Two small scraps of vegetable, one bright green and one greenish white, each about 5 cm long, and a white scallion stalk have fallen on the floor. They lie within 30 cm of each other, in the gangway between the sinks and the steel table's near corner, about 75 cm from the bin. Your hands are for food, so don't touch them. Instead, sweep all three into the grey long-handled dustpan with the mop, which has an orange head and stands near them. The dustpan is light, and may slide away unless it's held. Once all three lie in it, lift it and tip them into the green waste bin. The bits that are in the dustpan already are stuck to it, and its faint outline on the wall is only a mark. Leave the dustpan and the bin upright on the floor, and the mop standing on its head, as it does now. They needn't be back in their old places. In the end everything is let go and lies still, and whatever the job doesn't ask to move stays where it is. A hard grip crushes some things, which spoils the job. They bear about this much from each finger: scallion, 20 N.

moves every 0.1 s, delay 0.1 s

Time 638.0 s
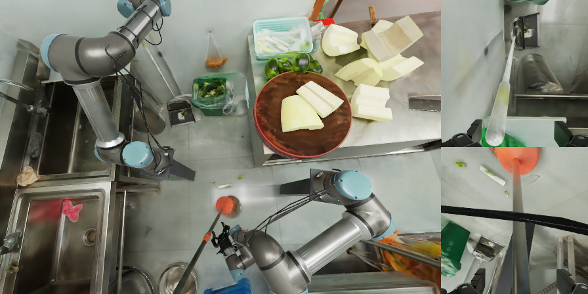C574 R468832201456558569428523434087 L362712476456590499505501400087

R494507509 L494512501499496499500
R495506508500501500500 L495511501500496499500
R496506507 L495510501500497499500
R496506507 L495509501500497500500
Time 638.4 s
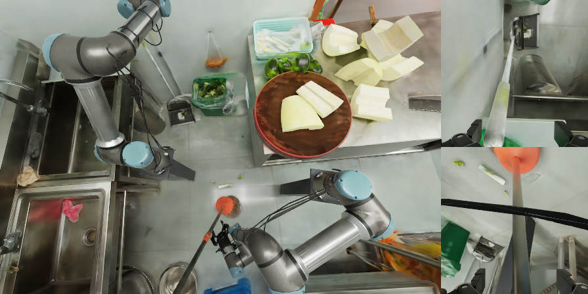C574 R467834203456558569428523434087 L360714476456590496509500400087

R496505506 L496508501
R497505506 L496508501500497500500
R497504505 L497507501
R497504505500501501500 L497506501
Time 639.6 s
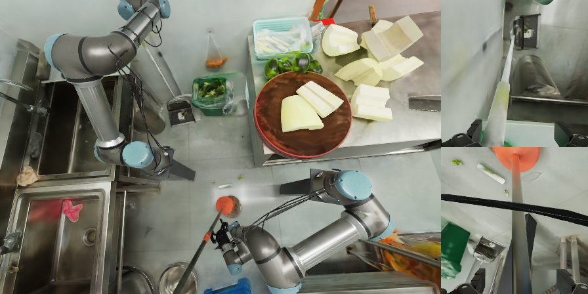C574 R465836205456557569427523435087 L358718476456590494514500401087

R498503504 L497505501
R498502504 L497505501499498500500
R498502503500501500460 L498505501499499500460
R498501502500501500460 L499504500500499500460
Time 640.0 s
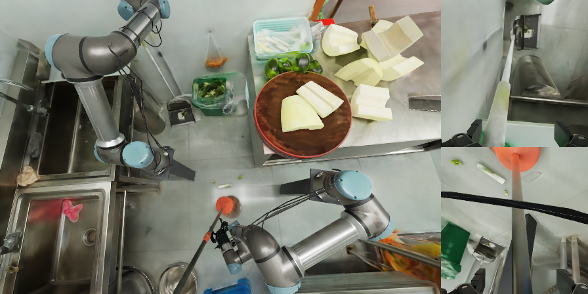C574 R464837206456557569427523435087 L358719476457590494515500401087

R499501502500501500460 L499503500500499500460
L500502500
R500501502500500500460 L500502500500500500460
R500500501501500500460 L500502500500500500460
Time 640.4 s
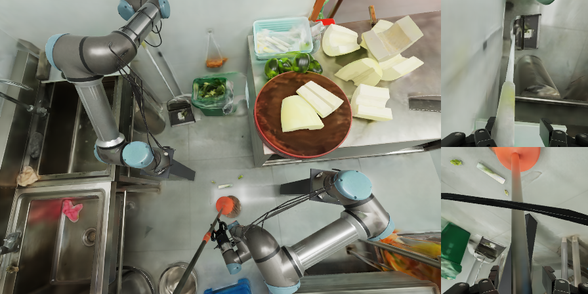C574 R464837206457557570427523436052 L358719476457590494516500401052

R500500501501500500460 L500502500500500500460
R500500500500500500460 L500502500500500500460
R500500500500500500466 L500501500500500500464
R500500500500500500475 L500500500500500500476
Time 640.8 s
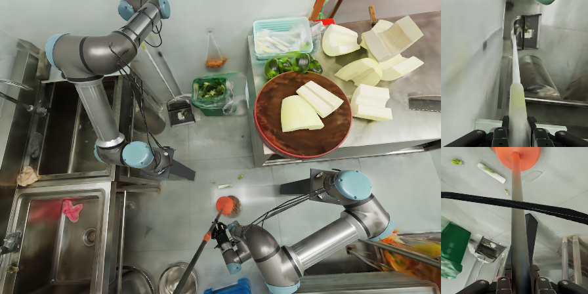C574 R464837207457557570427523436025 L358719476457590494516500401024

R500500500500500500475 L500500500500500500476
R500500500500500500475 L500500500499500500476
hold
hold
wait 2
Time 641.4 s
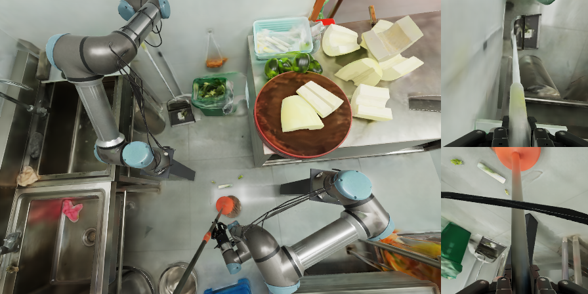C574 R464837207457557570427523436025 L358719477457590493516500401024

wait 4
R500494500 L500497496
R500488501500498500490 L501493493
R500482502 L502489490
R499476502500497500490 L502486487499500500490
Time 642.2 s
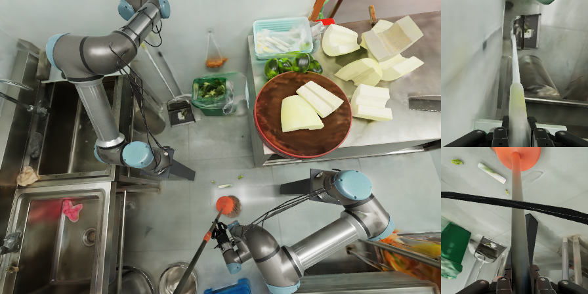C574 R465837207457557570427524436025 L358719476457590493516500401024

R497473502500497500490 L503483487
R497472502500497500490 L503481488499500500490
R497476502 L503483490
R497481503500496500490 L504485487
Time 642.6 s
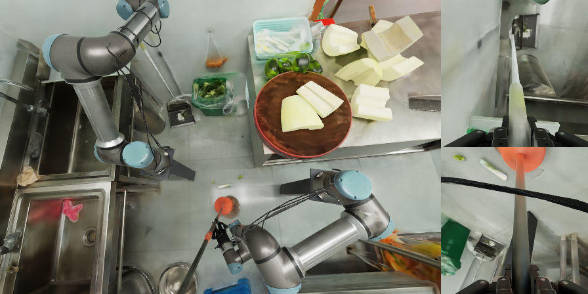C574 R465832208455557569429524434025 L358717473457590492516499401024

R498486505500494500490 L505487484
R498490506501492500490 L506488481
R498492507501491500490 L506489479500499500490
R498494508501491500490 L507489478
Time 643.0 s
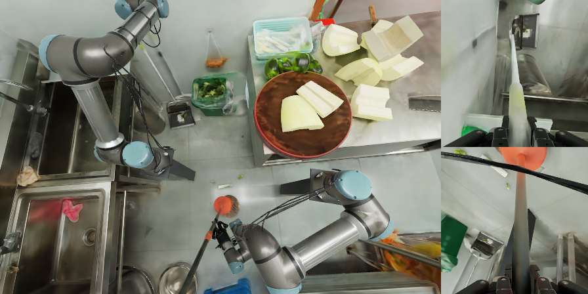C574 R464829209453557567432524431025 L359714469457590491516498401024

R499496509501491499490 L507489478
R500498508501492499490 L506490480
R501498508501492499490 L506491479
R501498508501493499490 L506493479500499500490
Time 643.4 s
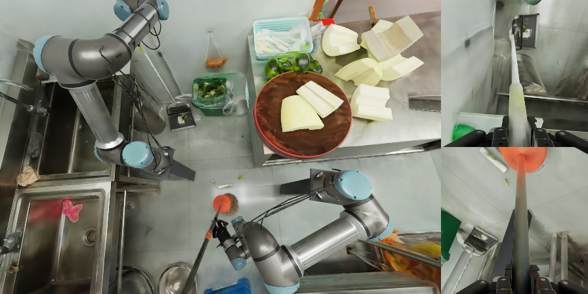C574 R464828211448557564437525426025 L360713464457590490517498401024

R501498508501492500490 L507493478
R501499508501492500490 L507494478
R501499508500492500490 L507494477
R501499508500492499490 L507494477
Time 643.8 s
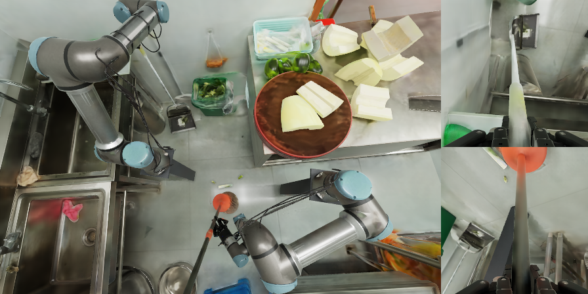C574 R464827212444557561442526423025 L362712459457590490518497402024

R502499508500492499490 L508494477
R502499508501493499490 L507495479501499499490
R501499506501495500490 L507495479
R501499504501497500490 L507495479
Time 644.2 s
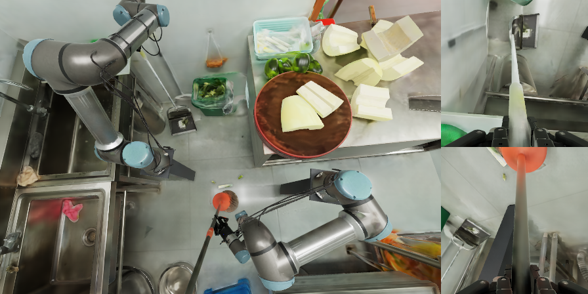C574 R465827214441557557448526419025 L363712453457590489518497402024

R500499502 L507495478
L507495477
L507495477500499500490
L507495477
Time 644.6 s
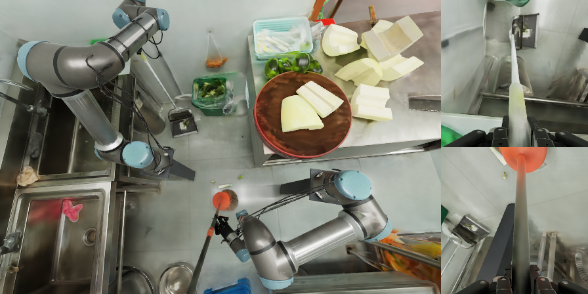C574 R465827215440557556449527418025 L365711448457590489519497402024

L507495477
L507495478
L507495478
L508495478501499500490
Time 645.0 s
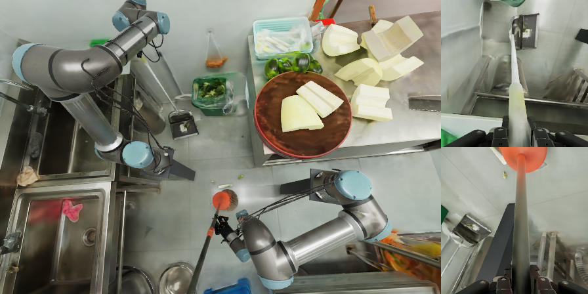C574 R465827215440557556449527418025 L366711442457590489519497402024

L509495478
L509495478
L510496478
L510496478
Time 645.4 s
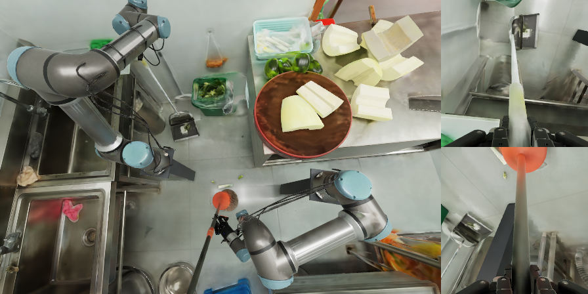C574 R465827215440557556449527418025 L368711437457590488520497402024

L510496478500499500490
L509496480
L510496480
L510496480
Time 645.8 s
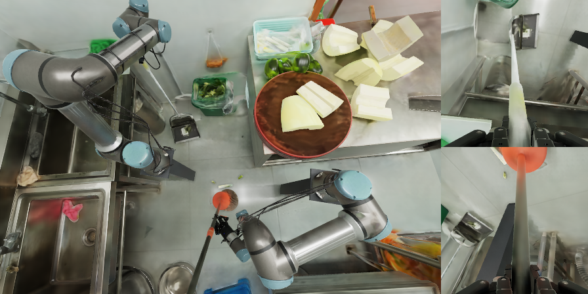C574 R465827215440557556449527418025 L370710432458590488521497402024

L512496480501499500490
L512496479
L513497479
L513497479
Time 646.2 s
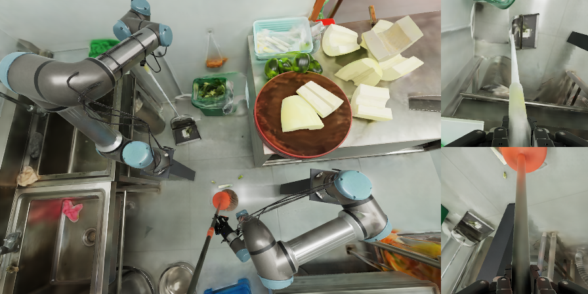C574 R465827215440557556449527418025 L373710427458590488522497402024

L513497479500499500490
L512497481
L511497483
L511497484
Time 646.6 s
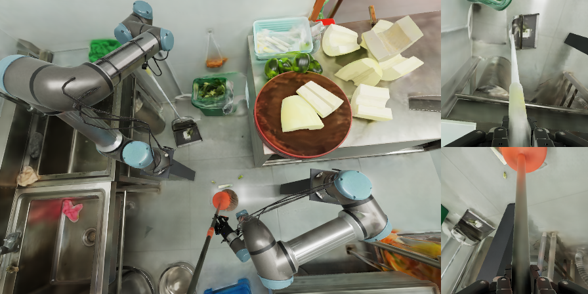C574 R465827215440557556449527418025 L376710422458590488522497403024

L510497485
L509497486501499500490
L509497488
L508497489
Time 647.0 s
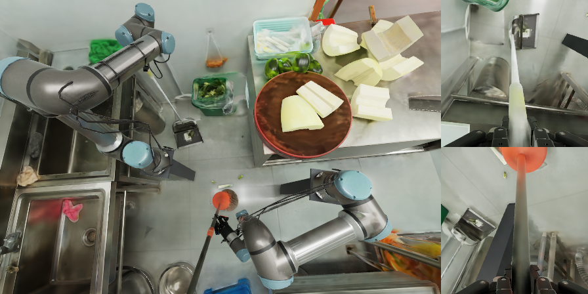C574 R465827215440557556449527418025 L378710418458590487523497403024

L507497490
L507497491
L506497492
L505497493
